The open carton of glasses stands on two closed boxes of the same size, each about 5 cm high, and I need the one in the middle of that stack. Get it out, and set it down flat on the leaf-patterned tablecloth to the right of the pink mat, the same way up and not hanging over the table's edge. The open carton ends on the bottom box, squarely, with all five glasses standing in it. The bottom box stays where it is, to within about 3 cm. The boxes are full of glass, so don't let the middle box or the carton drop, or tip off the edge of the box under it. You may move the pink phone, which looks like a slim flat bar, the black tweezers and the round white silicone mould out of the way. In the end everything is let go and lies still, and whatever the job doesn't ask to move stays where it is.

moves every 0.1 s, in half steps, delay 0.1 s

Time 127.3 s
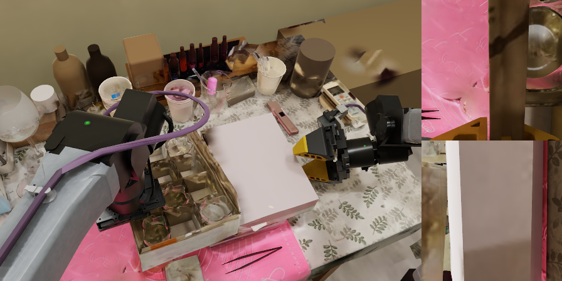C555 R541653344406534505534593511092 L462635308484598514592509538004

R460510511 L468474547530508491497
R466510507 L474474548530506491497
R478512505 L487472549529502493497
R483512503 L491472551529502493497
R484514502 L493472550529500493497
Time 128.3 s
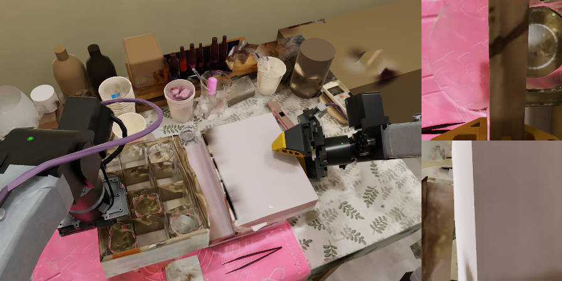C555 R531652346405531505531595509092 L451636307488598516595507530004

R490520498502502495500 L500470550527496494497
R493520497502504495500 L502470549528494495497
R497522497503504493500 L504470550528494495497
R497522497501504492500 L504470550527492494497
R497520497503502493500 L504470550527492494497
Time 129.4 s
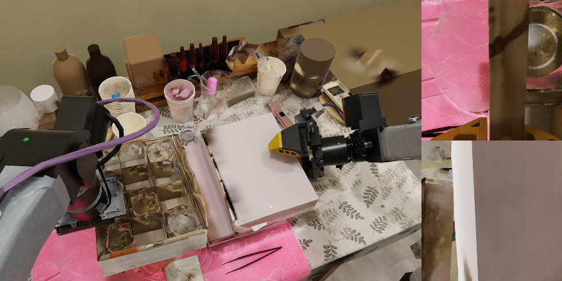C555 R530653346405531505531595508092 L451636307488598518596507529004

R497516497502502495500 L503472543524492495497
R499516497 L503472543524492495497
R499514497 L503472543524494495497
R499514497 L503472543524494495497
R500514496 L503472543524494495497
R500514496 L503472543524494495497
R500514496 L501472542524494495497
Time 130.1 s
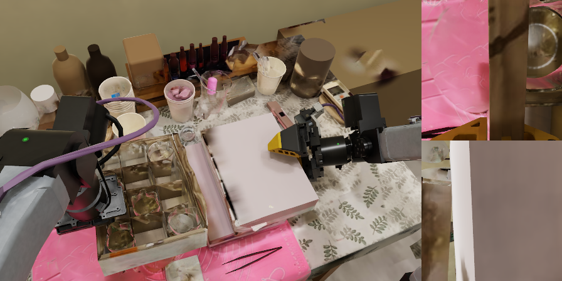C555 R530653346405531506532594509092 L451636308489598518596506529004

R500514496 L502474540521494496497
R500514496 L501476533519494497497
R499512497 L500480529516494498497
R497506501 L501480527514494498497
L501480527514494498497
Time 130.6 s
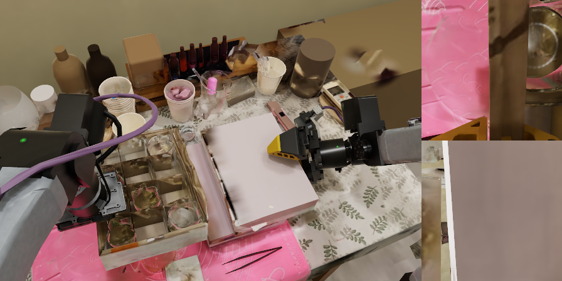C555 R530654345406533506533594508092 L451635309489597522595504530004

L501480527514494498497
L501480527514496498497
L501480527514496498497
R500502500500500500460 L501480527514496498497
R500502500500500500460 L501480527514496498497
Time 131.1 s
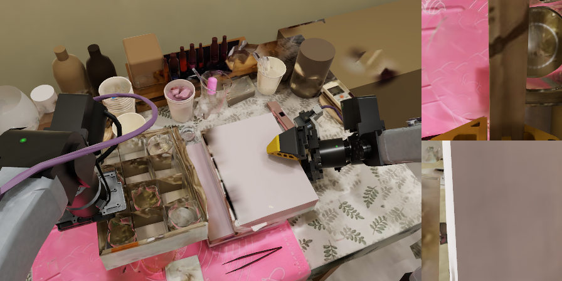C555 R530654346406533507534594509082 L451635309489597522595504530004

R501502498500500500460 L501480527514496498497
R499498497499498502460 L500480524514496498497
R499498497499498502460 L500482520512496499497
R499498497499498502460 L499488513507498499497
R498488499501498503490 L499492506
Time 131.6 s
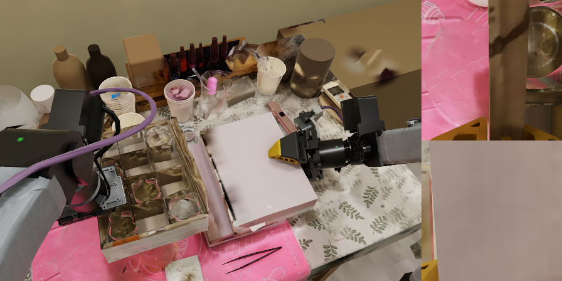C555 R530655346406534507535593509060 L451633312490596526595502531004

R496478498502496505490 L499494506
R495454498503494508490 L499494506
R493430497504492511490 L500494504
R492404494507490514490 L500496504
R492386494509486519460 L500496504
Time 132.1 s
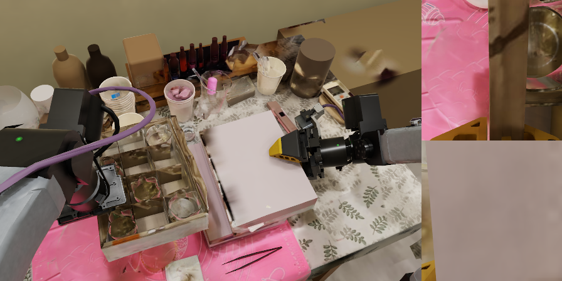C555 R530652345406534507534594508057 L451633312490596527595501532004

R491390496511486520460 L500496504
R495378496512484523460 L500496504
R502364495514484528460 L500496504
R502370496512486527460 L500496504
R514368493507488534460 L500496504
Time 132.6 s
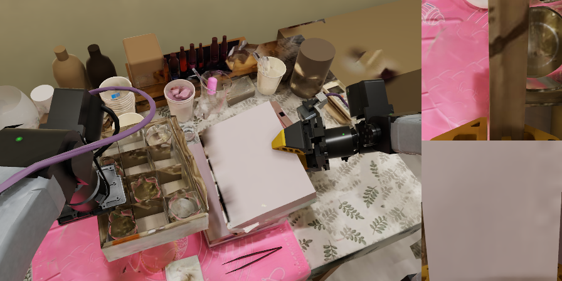C555 R530644344406535504535593508049 L451633312490596527595501532004

R528362495503490538460 L500496504
R548358501502496545460 L500496504
R559354504503500547490
R567364506502502549490
R570374505499506552490
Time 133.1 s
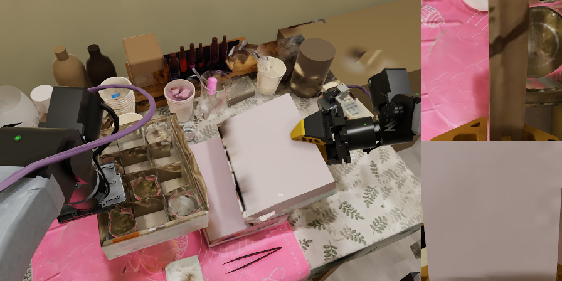C555 R540639346408538509538592502048 L451632313490596528595501532004

R542388499498504554490
R542402499492508551490 L502502501
R550404505491514551490 L502504501
R539402511491514551490 L502504501
R551412518492520547490 L514506504
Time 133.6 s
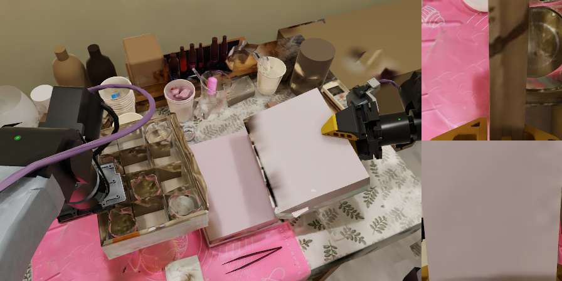C555 R554637347408537509538593502048 L451632313490596528595501532004

R555420518490522542490 L524510506
R555438520489522539490 L543516512499498502497
R555456518488522536490 L559522520
R541474516490520533490 L572530525496498505497
R526486516491516531490 L576538531493496506497
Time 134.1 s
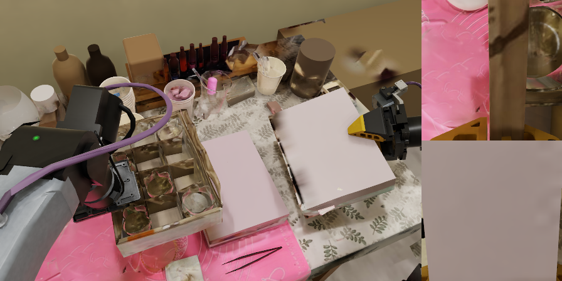C555 R566640349407536512536593506048 L459632314493595529595498531004

R511468514489518530490 L548538526492494508497
R504470515491518529490 L546538525493492510497
R503478517492518527490 L550538525495492511497
R500472515488520532490 L539532522496494514497
R500482511486518531490 L547540518495496511497
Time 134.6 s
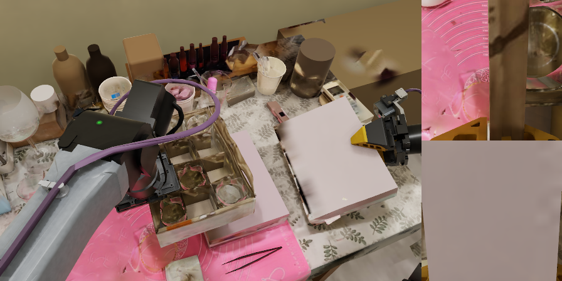C555 R570648350409539511540591512048 L472636319494596528595497532004

R498484505485518528490 L544546519494494513497
R497486503485516528490 L546550525494494513497
R495488502483516528490 L549556524496496514497
R496492500487514525490 L540558518496496514497
R496502498491510520490 L530558516498496514497
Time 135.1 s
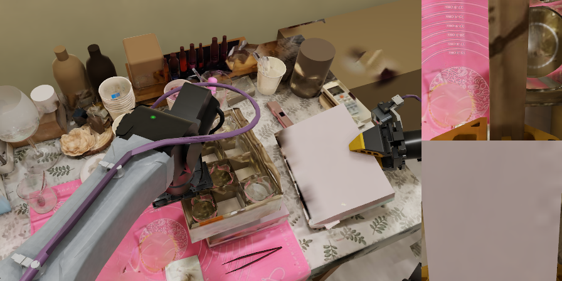C555 R571653350409541510542590512048 L484641322494596526594497533004

R496508498495508517490 L519556515499496513497
R498514499496504514490 L512556516501498513497
R498514499500502511490 L505556513501498513497
R498518499500502509490 L499560506498498514497
R498518499501500507490 L494558499495500515497
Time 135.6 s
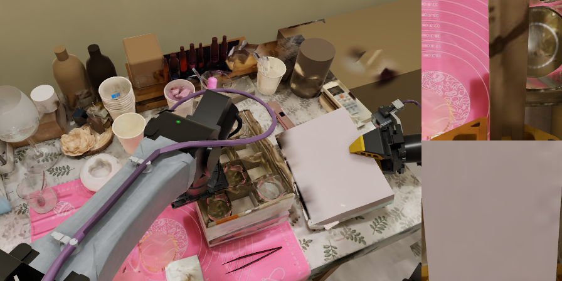C555 R572655349409539511540591508048 L489646325495596527594496534004

R498518499501500507490 L490562493495500517497
R498518499501500507490 L486564487492500518497
R498520499501500507490 L486566487492500518497
R498518499501500507490 L484566486492500518497
R498518499502500505490 L486566487492500518497
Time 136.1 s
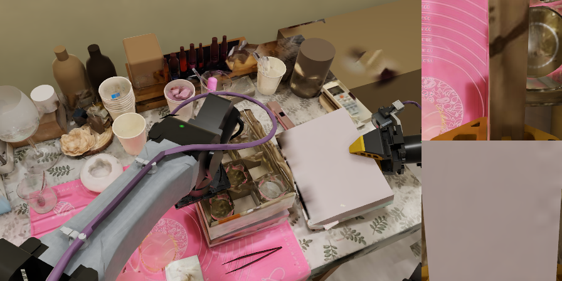C555 R572655349408538512539592508048 L490649326495596529594494535004

R498518499 L484562486492500518497
R498518499 L486560487492502518497
R498518499 L484554486492502518497
R498518499 L485552485492502518497
R498518499 L485550485492502518497
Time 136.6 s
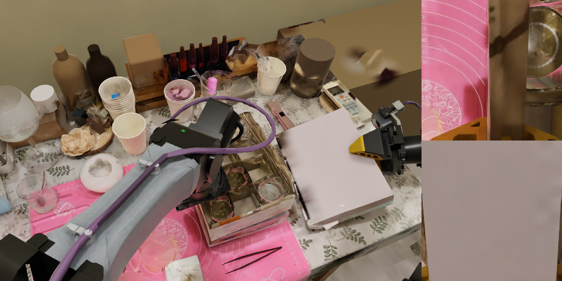C555 R572655349408538512539592508048 L490651326495596529594494535004

R498518499 L483550484491502520497
R498518499 L483548484491502520497
R498518499 L483548484489502519497
R498518499 L484548482489502519497
R498518499 L484548482490502517497
R498518499 L483546484492502518497
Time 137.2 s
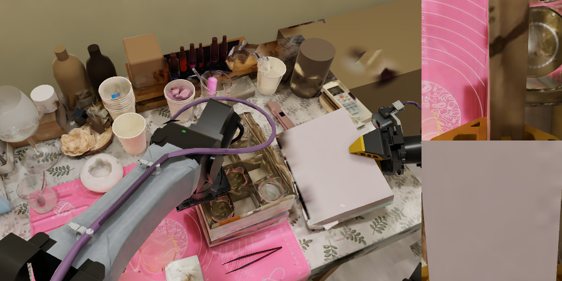C555 R572655349408538512539592508048 L490652326495596529594494535004

R498518499 L483546484492502518497
R498518499 L484546482492502518497
R498518499 L484546482490502517497
R498518499 L484546482490502517497
R498518499 L484546482490502517497
R498518499 L484546482492502518497
R498518499 L484546482490502517497
R498518499 L484546482490502517497
R498518499 L484546482490502517497
R498518499 L484544482490502517497
R498518499 L484546482490502517497
R498518499 L485540485490502517497
R498518499 L485538485491500516497
R498518499 L485538485492500514497
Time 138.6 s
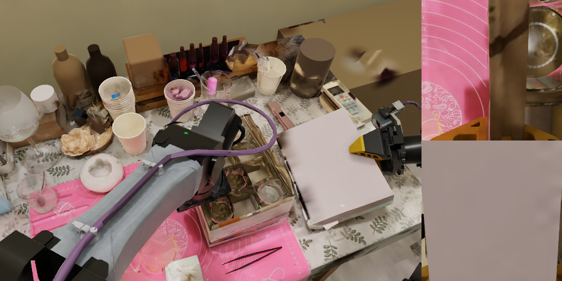C555 R572655349408538512539592508048 L490653326493595529594496534004

R498518499 L485536485492500514497
R498518499 L485536485492500514497
R498518499 L485540485492500514497
R498518499 L485544485492500514497
R498518499 L485546485492500514497
R498518499 L486550483490500513497
R498518499 L486548483490500513497
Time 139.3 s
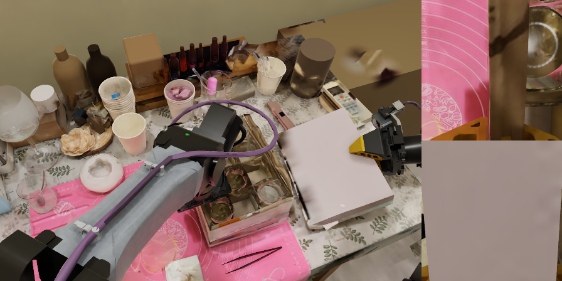C555 R572655349408538512539592508048 L490653327492595530594497534004

R498518499 L487546481488500512497
R498518499 L487546481488500512497
R498518499 L485546480488500512497
R498518499 L487546481488500512497
R498518499 L487546481488500512497
R498518499 L487546481488500512497
R498518499 L485546480488500512497
R498518499 L487546479488500512497
R498518499 L487546481488500512497
R498518499 L487546481488500512497
R498518499 L487544481488500512497
R498518499 L487544481488500512497
R498518499 L487546481488500512497
R498518499 L487544481488500512497
R498518499 L487544481488500512497
R498518499 L487544481488500512497
R498518499 L487546481488500512497
R498518499 L487544481488500512497
R498516499498500504514 L485542480488500512514
R498514499496502505506 L485540480488502512506
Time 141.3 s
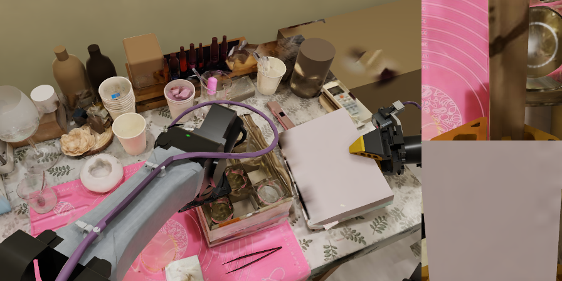C555 R572655349408538512539592508048 L490654327492595531594497534005

R497508497490504502520 L484534477488502512511
R494490495479510508511 L481524470485502513505
R490478493471514507524 L480518467485502513514
R487470490465516504517 L480514467485504513509
R488474488466514498517 L481506465485504513506
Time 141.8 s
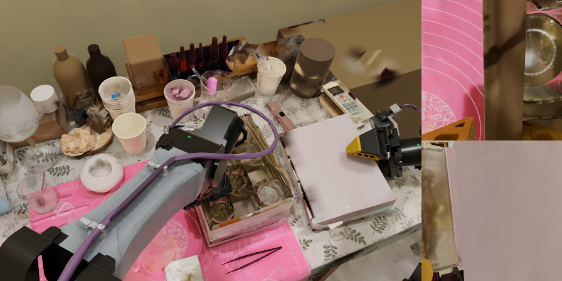C555 R572660350410543512544590505080 L491655328492594532594496535023

R488476484466512492508 L481498465485504513500
R490494483468508484500 L481478463485504513500
R493508482470506478500 L483458464487504514500
R496518481472504474500 L479436462488504512500
R498522479475504473500 L478420462489502510500
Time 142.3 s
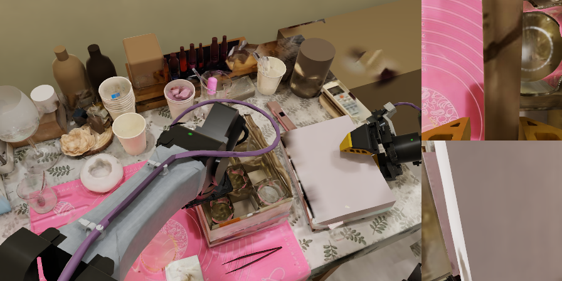C555 R572661350418556511556583497092 L491652328492595531594497534026

R503522479476502474500 L459410453491502509500
R507528479479502473500 L447402446492500508500
R512530479479502478500 L430404440493500506500
R518532479481502478500 L421408441494500504500
R518530479481502483500 L428434446491502505500
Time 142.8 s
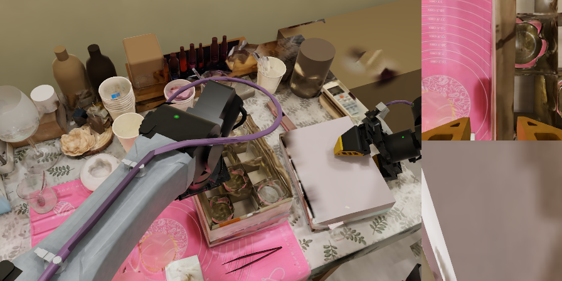C555 R572664350426567508567574493092 L488637325492594534593495535026

R526530481482502486500 L437446446489504504500
R534530482482502486500 L447452448490508502500
R543530486482502486500 L458462453488508501500
R550532487482500486500 L465466456490508502500
R557526490483502488500 L478478460488508501500
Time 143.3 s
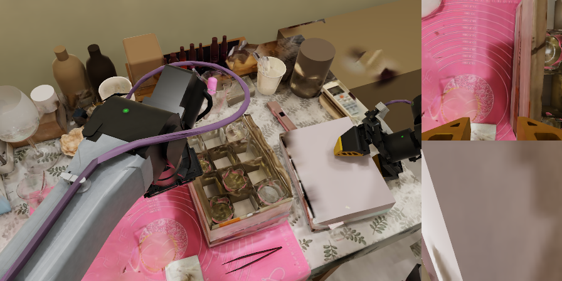C555 R573664351429570508570572493092 L478628322492593535593494537026

R557518490484502493500 L484486462488508501500
R562498493484500491500 L485486465490506502500
R556480492485500494500 L484486467490506502500
R537452490485496495500 L484486467490504502500
R525436487486496496500 L484486467490504502500
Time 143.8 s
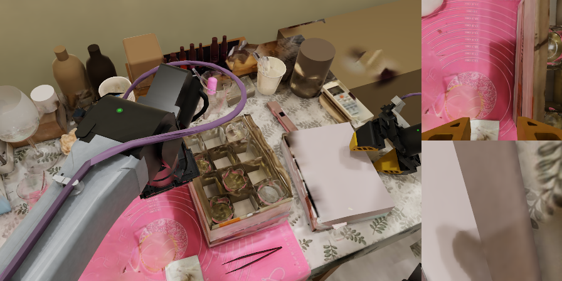C555 R583663354434575510575566493092 L478628321493594535593494536026

R519436482486496498500 L484486467490504502500
R512438477486498498500 L486486468490504502500
R509440475486498498500 L486486468490504502500
R508440477488500497500 L486486472492504503500
R507444479490500498500 L487490475492504503500
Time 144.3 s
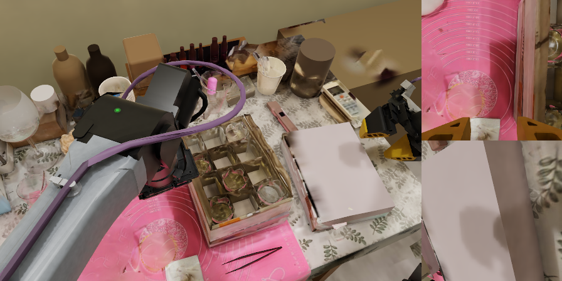C555 R585654356437578508577563494092 L477627320493594534593494536026

R505452478489500500500 L487490475492504503500
R503460477489500500500 L489490475492504503500
R503462477489500500500 L488490477493504501500
R503462479491500500500 L488490477493504501500
R504460482491500500500 L488490477493504501500
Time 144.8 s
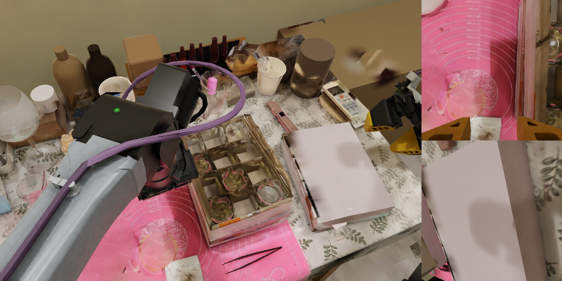C555 R586649356439579508579561494092 L477627320493594534593494535026

R504460482491500500500 L489490475492504503500
R504466480491502500500 L491490476494502504500
R503472477491502500500 L491490476495502502500
R503476477491502500500 L490490478495502502500
R503478479490502502500 L489490475492502503500
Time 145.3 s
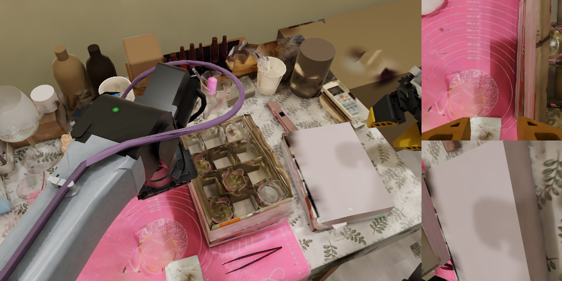C555 R587647357440579509579561495092 L477627320493594534593494535026

R503480479490502502500 L489492475492502503500
R501480478490502502500 L489492475492502503500
R501480478490502502500 L491492476492502503500
R503480479490502502500 L491492476492502503500
R503480479490502502500 L490492478492502503500
R501480478490502502500 L490494478492502503500
R501480478490502502500 L490494478492502503500
R503480479490502502500 L490494478492502503500
R503480479490502502500 L491494476492502503500
R503480479490502502500 L490494478492502503500
R501480478490502502500 L490494478492502503500
R501480478490502502500 L490494478492502503500
R499482482490500502500 L491494476492502503500
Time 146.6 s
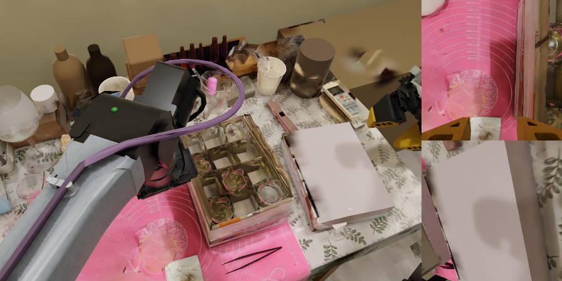C555 R587646356440579508579561494092 L477627320493594534593494535026

R500484485492500503500 L490494478492502503500
R500484485492500503500 L491496481495502502500
R500486485492500503500 L493496482
R500488485492500503500 L492496483
R500488485493500501500 L491496481495502502500
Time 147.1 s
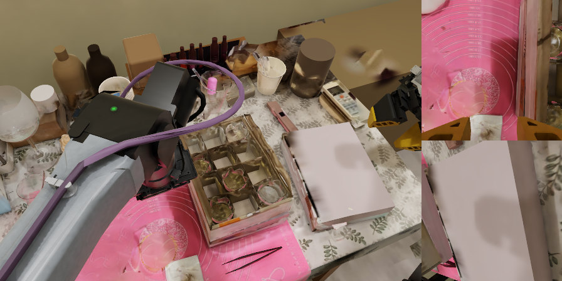C555 R586645356440579508579561494092 L477626319493594533593494535026

R502488486493500501500 L491498481495502502500
R502488486493500501500 L491498481494502504500
R500488485493500501500 L491498481494502504500
R500488485493500501500 L491498481492502503500
R500488485492500503500 L491498481495502502500
R502486486492500503500 L492498483495502502500
R499488487492500503500 L492498483495502502500
R499488487493500501500 L493500482495502502500
R500488485492500503500 L491500481494502504500
R500488485492500503500 L491500481494502504500
R502488486492502503500 L491500481492502503500
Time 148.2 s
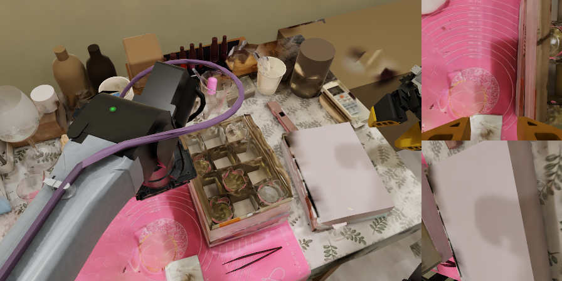C555 R587645356440580508579560494092 L477626319493594534593494535026

R499488487493500501500 L491500481492502503500
R499490487493500501500 L493498482495502502500
